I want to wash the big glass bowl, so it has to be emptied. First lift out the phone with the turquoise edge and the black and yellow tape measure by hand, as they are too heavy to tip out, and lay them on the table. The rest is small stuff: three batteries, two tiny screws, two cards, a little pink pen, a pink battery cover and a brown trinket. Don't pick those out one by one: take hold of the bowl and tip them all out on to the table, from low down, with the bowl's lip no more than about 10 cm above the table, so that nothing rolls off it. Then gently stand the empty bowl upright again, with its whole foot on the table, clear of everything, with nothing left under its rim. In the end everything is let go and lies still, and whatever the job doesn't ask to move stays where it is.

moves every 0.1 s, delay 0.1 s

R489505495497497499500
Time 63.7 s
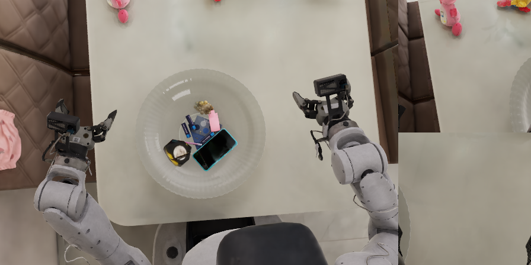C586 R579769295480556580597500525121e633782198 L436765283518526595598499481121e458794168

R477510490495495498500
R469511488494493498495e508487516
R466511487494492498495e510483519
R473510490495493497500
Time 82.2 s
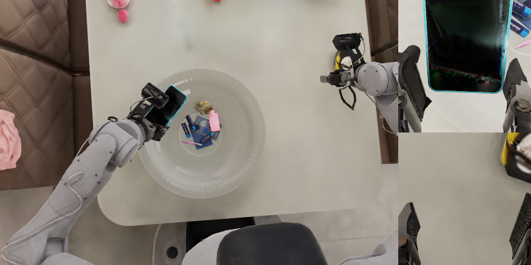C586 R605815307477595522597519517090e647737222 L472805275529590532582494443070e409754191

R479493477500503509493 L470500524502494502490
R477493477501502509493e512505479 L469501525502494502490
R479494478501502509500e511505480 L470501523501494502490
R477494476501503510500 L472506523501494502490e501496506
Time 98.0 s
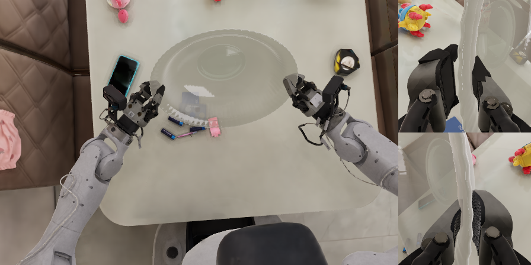C586 R562779300425495566559542569006e655747203 L481780295562497578570457443009e412764175

R528512481488500498494 L528508479488502500492
R528512481487500498495 L528508479489502500492
R531513480485500498495 L531509478487502499492
R528511482487500498495 L528507480489502499492
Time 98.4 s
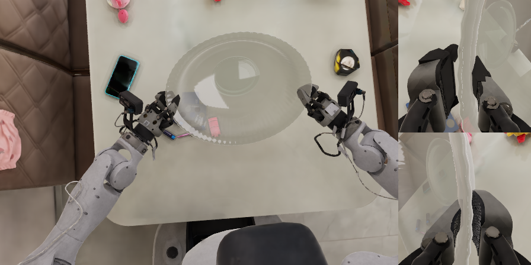C586 R573783293425509566559554560006e660739195 L491784289562512578570446452009e411763173

R528511482488500498495 L528506481489502499492
R531512480486500498495 L531507479487502499492
R529511482487500498495 L530506480489502499492
R529511483488500499495 L529506481490502499492e511514500
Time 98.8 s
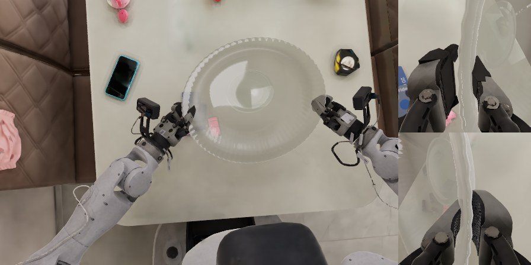C586 R583788286425523562560563549006e662732187 L501789281562525574569437464009e413765173

R531513481488500499495 L531508481489502499492e514517501
R531514481488500498495 L532509480489502498492
R531516480487500498495 L532510479489502498492
R532517480487500499495 L533511479489502498492
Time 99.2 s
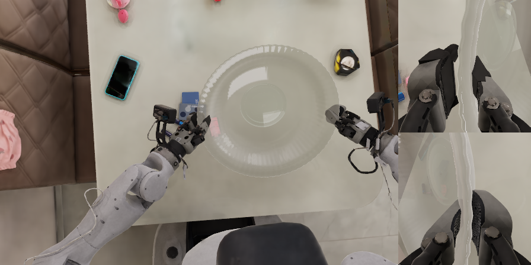C586 R594792279425534557561570538006e663726181 L512793275563537569568431475009e417771174

R533518479487500499495 L534511479489502498492
R523513486491500499495 L523505486494502499492
R523513486491500498495 L523505486494502499492
R527516482489500499495 L528509483491502499492
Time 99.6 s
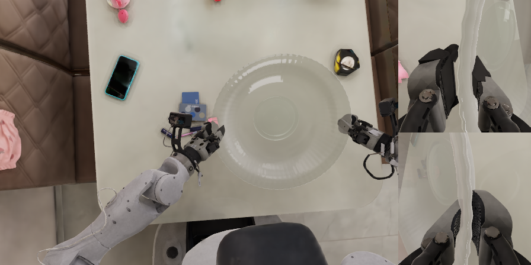C586 R603797273426543552561574527006e663723178 L521798268563546563567427486009e422776176

R533519478487500498495e499489499 L534512478489502498492
R523513485491500499495e499491501 L524506486493502498492
R523514485491500498495 L524507486493502498492
R527517481489500499495 L528511483490502498492
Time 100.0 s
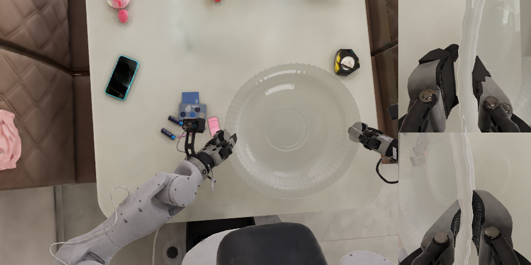C586 R612802268426550545562576517006e663720178 L530803263564553556566425496009e428780178

R532519478487500498495 L533514479489502498492
R521512486492500499495 L522506487494502498492e518511499
R517513488494500499495 L518507489496502498492e516509497
R516516488493500499495 L517511489495502499492
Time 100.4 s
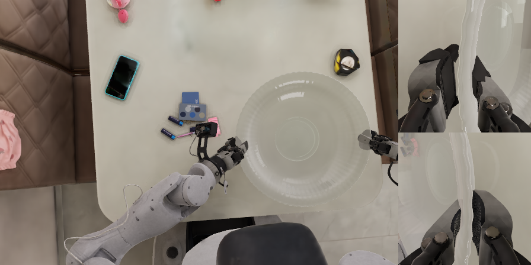C586 R620807263427556539563577507006e663720178 L539807258565558549565424505008e435785179

R517518486492500499495 L518514487494502499493
R512512491495499499494 L513508491497502499493
R508511493 L508508494
R505513494 L506509495499502499493
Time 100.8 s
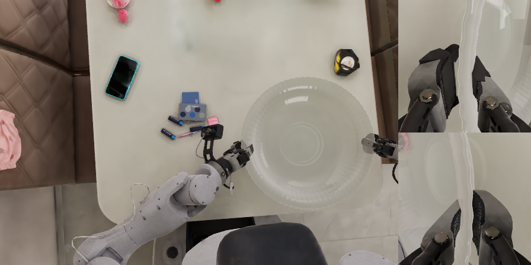C586 R624812260427559535564577503006e663722180 L543812255565561546564424509008e439787179

R505514494 L506510495
R505512494 L506508495
R505508494 L506504495
R505507495 L506504495e505503494
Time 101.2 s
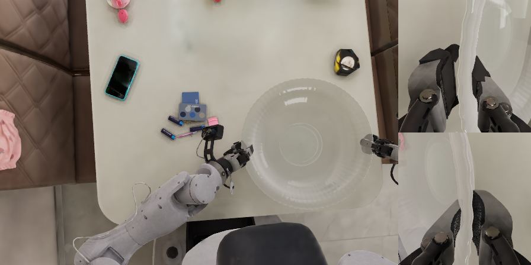C586 R625815260427559535564577503006e663724181 L543816255565561545564424510008e439787178

R504508495 L505505496e506503494
R504510495 L505506496
R504510495 L505506496
R504506495 L505503496
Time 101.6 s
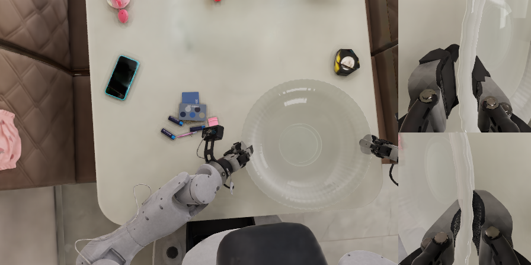C586 R625817260427559535564577503006e663725182 L543818255565561545564424510008e440788177

R503505494 L504502495
R503505494 L504502495
R503505494 L504502495
R503505494 L504502495
R503504494 L504502495
R503505494 L504502495
R503505494 L504502495
R503505494 L504502495
R503505494497500499529 L503502495499501500528
R503505494497500499529 L503502495499501500528
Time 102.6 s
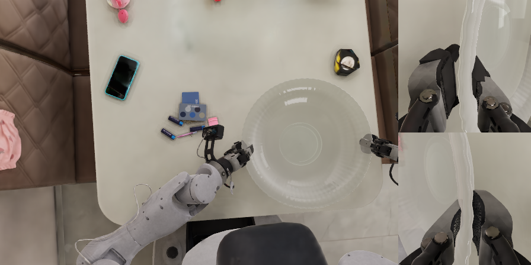C586 R625818260427559535563577503009e663725182 L544817255566560545564424509010e441788176

R503505493498500499523 L503503496499501500522
R504504494498500499506 L500503499500500500505
R503503495 L499502499
R503501498 L499502500
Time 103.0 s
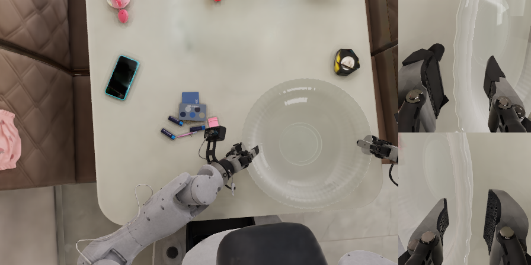C586 R625818259427559534564577502034e663725182 L545818254567560544563423509034e441788176

R502501499
R509494496500500500510 L492494496500500500510
R515488492500500500510 L485488492500500500510
R523482490500500499519 L480482487500500500520
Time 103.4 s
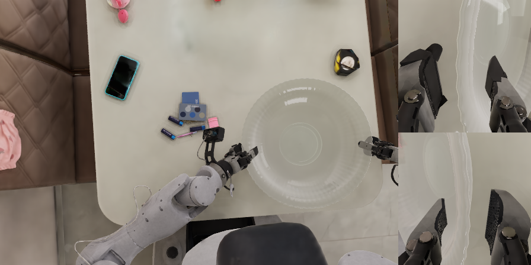C586 R627817258427559534563577502040e663724181 L543816253566560545564423509040e439787175

R525479489500500500514 L478479485500500500515
R524469491500501500527 L481469487500500500527
R520460493501501499520 L484461490500500500520
R515457496501500499526 L489457493500500499526
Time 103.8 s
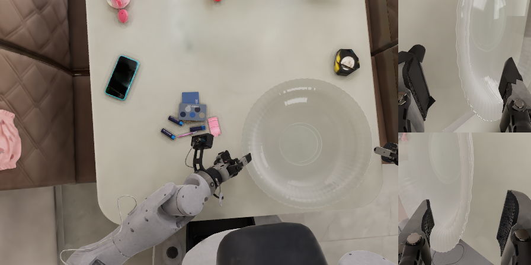C586 R636807253427560533563577501068e662718177 L535807247566561544564424509068e432784171

R511459497501500499516 L491459494500500499517
R506475500501500499510 L496474498501501500510e500500502
R502491501 L499490500e503502499
R498499500
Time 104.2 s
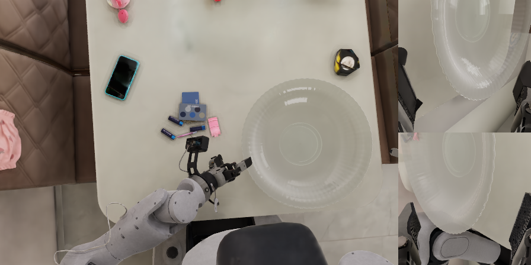C586 R640795252428560534564577501089e661711172 L532794245566561544564424509089e430782172

R498499500
hold
hold
hold
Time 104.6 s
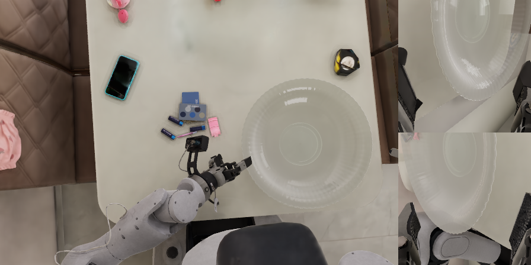C586 R640795252428560534564577501089e661711172 L532794245566561544564424509089e431783172

hold
hold
hold
hold
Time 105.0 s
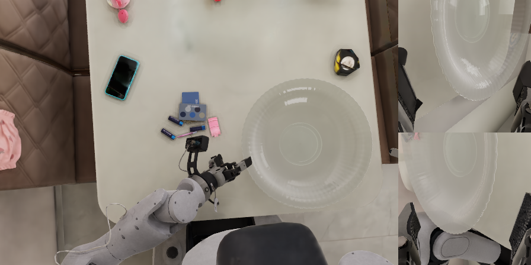C586 R640795252428560534564577501089e661711172 L532794245566561544564424509089e431783172

hold
hold
hold
hold
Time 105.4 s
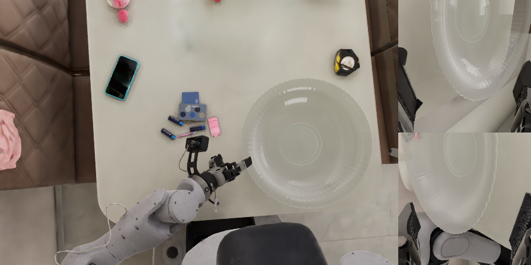C586 R640795252428560534564577501089e661711172 L532794245566561544564424509089e431783172

hold
hold
hold
hold
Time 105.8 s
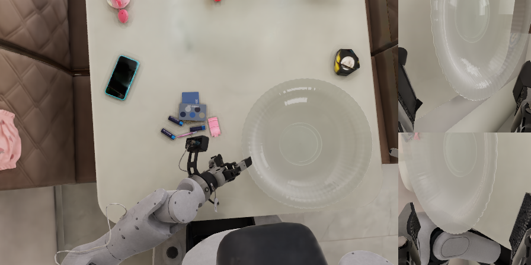C586 R640795252428560534564577501089e661711172 L532794245566561544564424509089e431783172

done
